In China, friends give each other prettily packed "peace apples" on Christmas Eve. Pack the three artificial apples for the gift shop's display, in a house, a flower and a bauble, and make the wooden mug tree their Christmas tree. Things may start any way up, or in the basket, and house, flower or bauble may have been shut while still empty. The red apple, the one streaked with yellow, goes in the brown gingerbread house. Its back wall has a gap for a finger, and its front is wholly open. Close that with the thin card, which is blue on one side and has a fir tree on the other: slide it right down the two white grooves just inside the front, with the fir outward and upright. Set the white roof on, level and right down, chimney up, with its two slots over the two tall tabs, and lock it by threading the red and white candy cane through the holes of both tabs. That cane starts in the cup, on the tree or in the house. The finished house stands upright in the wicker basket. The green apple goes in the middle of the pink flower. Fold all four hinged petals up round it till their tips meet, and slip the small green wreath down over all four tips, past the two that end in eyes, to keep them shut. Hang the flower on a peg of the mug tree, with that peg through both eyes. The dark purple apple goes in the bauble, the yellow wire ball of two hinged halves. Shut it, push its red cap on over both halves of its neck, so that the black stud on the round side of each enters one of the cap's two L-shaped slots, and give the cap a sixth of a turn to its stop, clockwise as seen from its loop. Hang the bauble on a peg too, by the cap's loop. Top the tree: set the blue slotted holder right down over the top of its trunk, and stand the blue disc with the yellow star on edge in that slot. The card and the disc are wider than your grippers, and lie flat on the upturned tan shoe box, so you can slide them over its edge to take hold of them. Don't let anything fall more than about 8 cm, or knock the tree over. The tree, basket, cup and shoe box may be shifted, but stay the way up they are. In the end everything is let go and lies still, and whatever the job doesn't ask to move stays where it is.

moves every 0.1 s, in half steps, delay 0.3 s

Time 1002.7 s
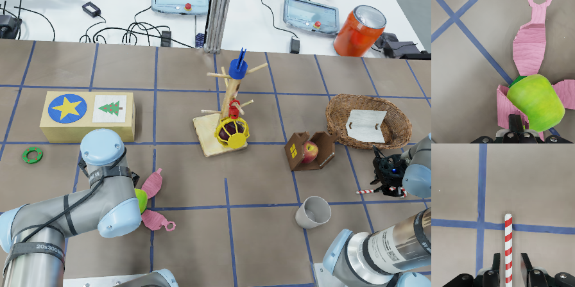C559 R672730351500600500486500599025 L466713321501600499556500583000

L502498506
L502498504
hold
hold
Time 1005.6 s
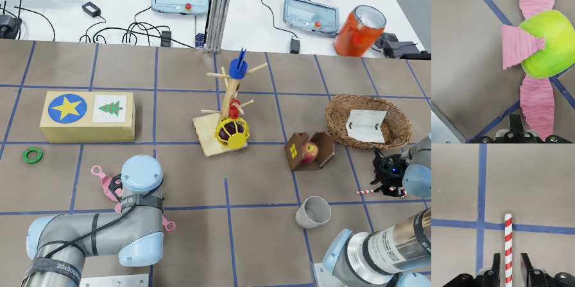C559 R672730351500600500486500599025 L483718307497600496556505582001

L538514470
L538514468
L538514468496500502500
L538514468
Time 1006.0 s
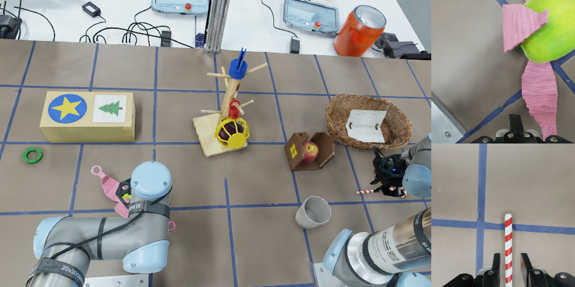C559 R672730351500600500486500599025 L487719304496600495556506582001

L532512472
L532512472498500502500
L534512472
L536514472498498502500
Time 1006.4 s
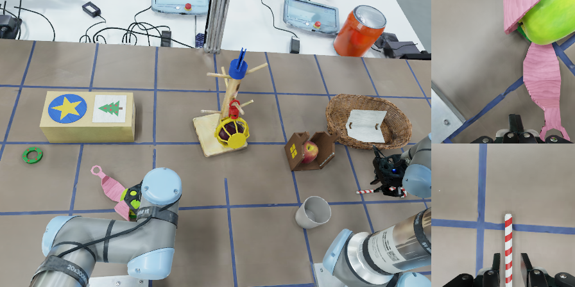C559 R672730351500600500486500599025 L492721300496600493556508582001

L538514472
L538514470496500502500
L538514470
L534512474
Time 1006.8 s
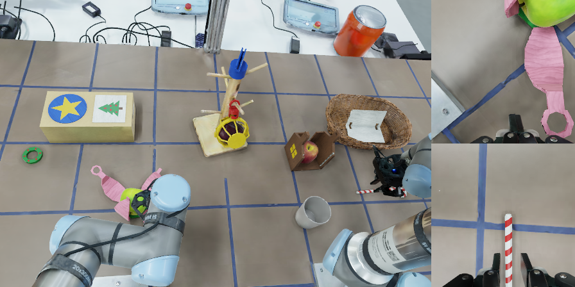C559 R672730351500600500486500599025 L496722297495600493556509583001

L535510488500500500500
L538508500504500498500
L536506506504500496500
L535504516508500494500
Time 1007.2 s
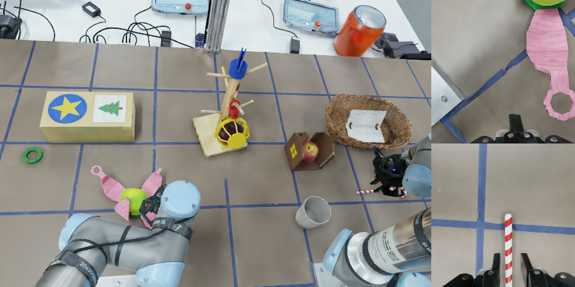C559 R672730351500600500486500599025 L500724294494599491556510582001

L533502524508500492500
L532500530510500493500
L534500534510500493500
L530500534510500493500
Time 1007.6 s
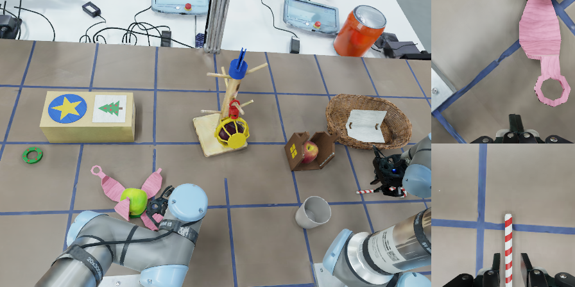C559 R672730351500600500486500599025 L504724295496600494556507583001

L514498533508500494500
L496498532506500496500
L482496531
L472496532
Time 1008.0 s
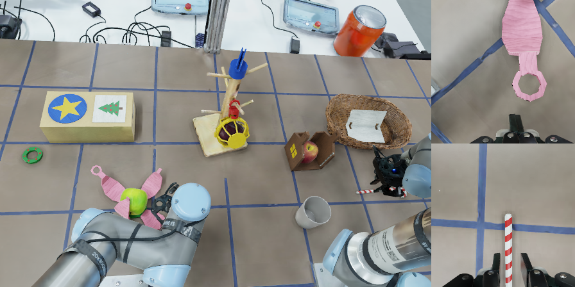C559 R672730351500600500486500599025 L508724300499600499556502583001

L470488528
L470480526
L471472522
L471468520
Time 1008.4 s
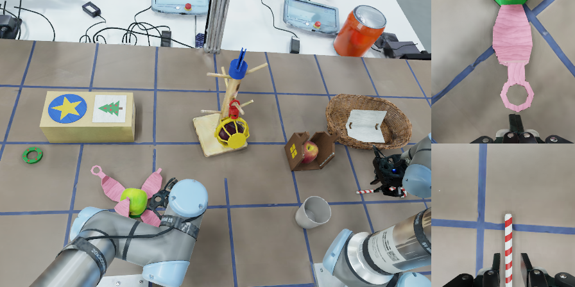C559 R672730351500600500486500599025 L506724303499600500556500583001

L471466518
L471464518
L473466516
L473468518
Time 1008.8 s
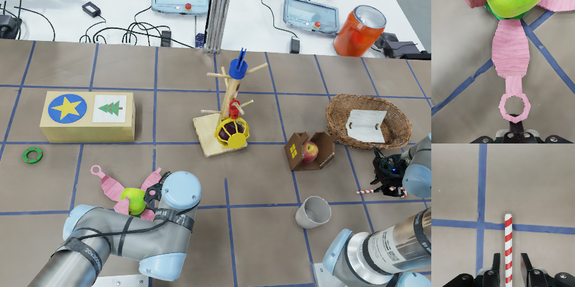C559 R672730351500600500486500599025 L502720306499600500556500583001

L471470518
L469472520
L469474520
L467482522
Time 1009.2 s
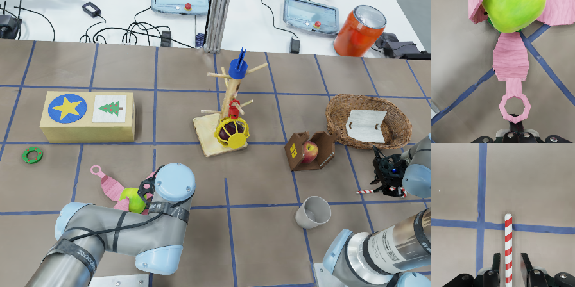C559 R672730351500600500486500599025 L498716308499600500556500583001

L465488524
L460494526
L460496528
L458498528
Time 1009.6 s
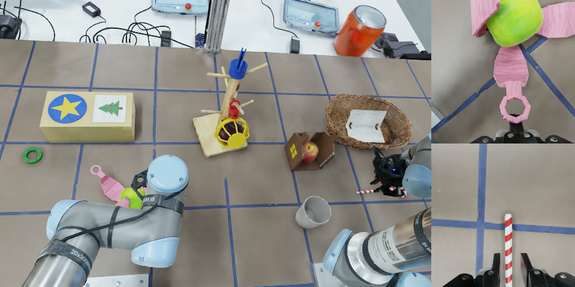C559 R672730351500600500486500599025 L495714311499600500556500583001

L458500528
L458500528
L460500528
L467500522
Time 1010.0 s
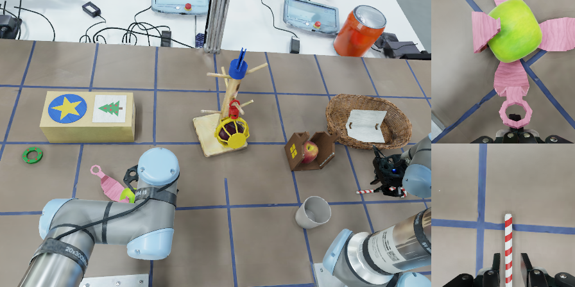C559 R672730351500600500486500599025 L490713314499600500556500583001

L469500520
L471500520
L471500518
L473502516
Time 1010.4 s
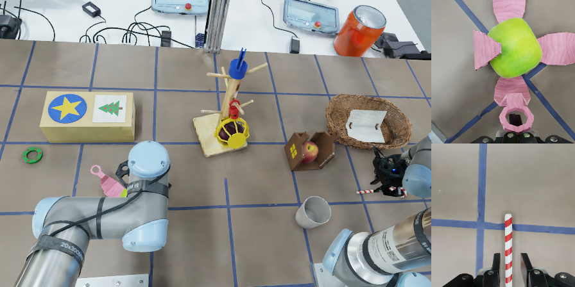C559 R672730351500600500486500599025 L485713317499600500556500583001

L475502515
L477504513
L479504511
L481504509
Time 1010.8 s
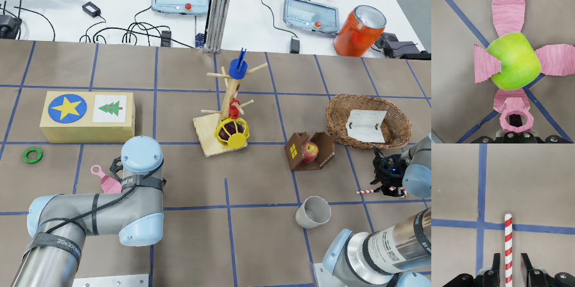C559 R672730351500600500486500599025 L482713320499600501556500583001

L483504509
L484506507
L486504507
L488502507
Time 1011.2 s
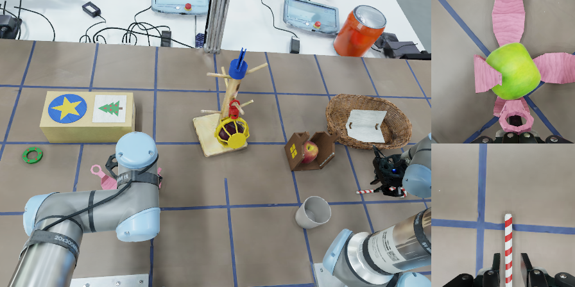C559 R672730351500600500486500599025 L479713321499600500556500583001

L488500507
L490500507
L490500507
L492500506
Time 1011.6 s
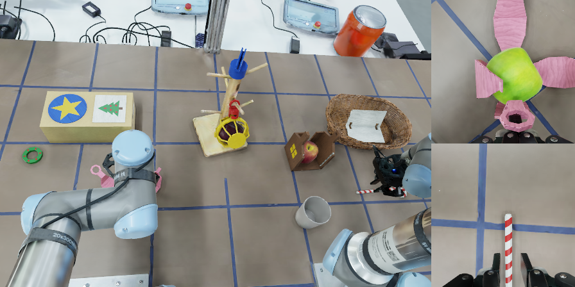C559 R672730351500600500486500599025 L478713322499600500556500583001

L492500506
L494500506
L494500506
L494500506
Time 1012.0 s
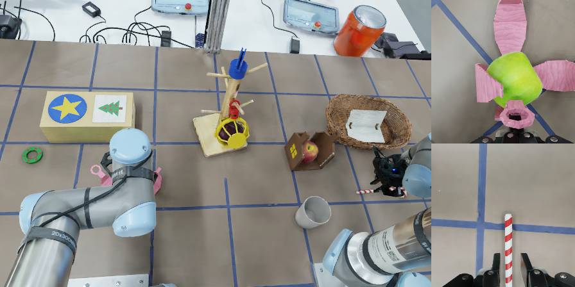C559 R672730351500600500486500599025 L477713323499600500556500583001

L494500506
L492502506
L492502506
L492502506
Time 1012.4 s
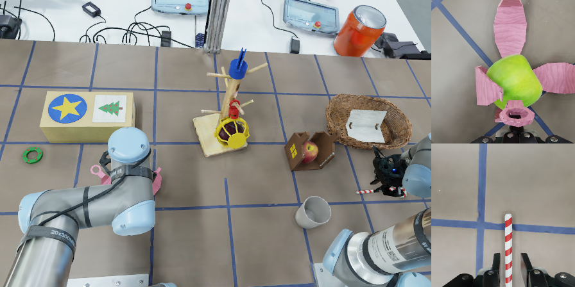C559 R672730351500600500486500599025 L476713323499600500556500583001

L494500506
L496500504
L496500502
hold
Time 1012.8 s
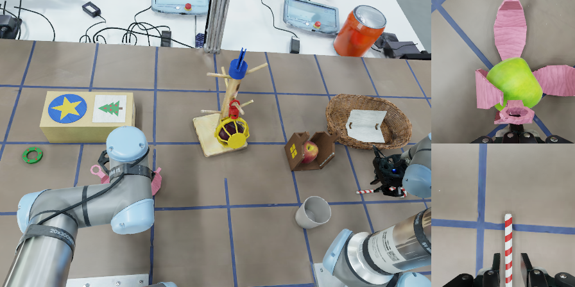C559 R672730351500600500486500599025 L475713324499600500556500583001

hold
hold
hold
hold
hold
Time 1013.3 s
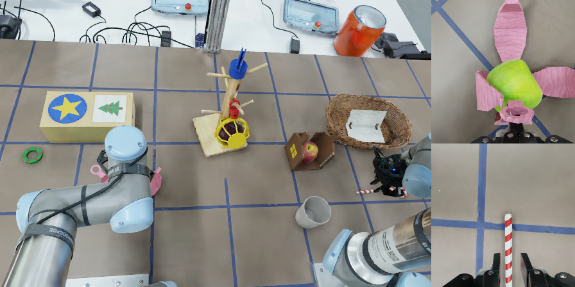C559 R672730351500600500486500599025 L474713324500600500556500583001

hold
L512502505
L523502509
L527504512
L529506520
L528510528
L528512532
L526516538
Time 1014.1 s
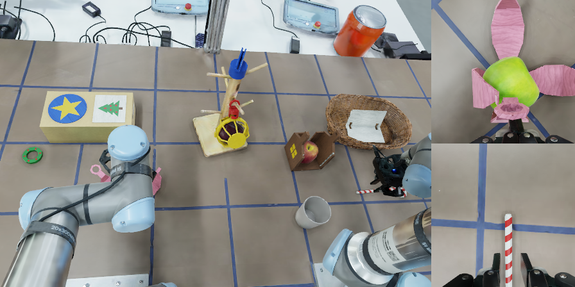C559 R672730351500600500486500599025 L477714325500600500556500583001

L526516538
L526518540
L526518540
L524516537
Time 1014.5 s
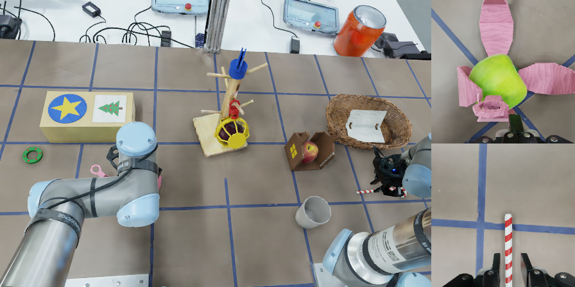C559 R672730351500600500486500599025 L480715329500600500556500583001

L524516537
L524516537
L526516540
L526518540
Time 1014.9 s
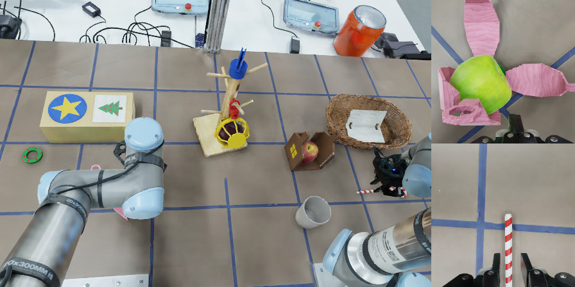C559 R672730351500600500486500599025 L483717333500600500556500583001

L526518540
L526518540
L526518540
L524516537
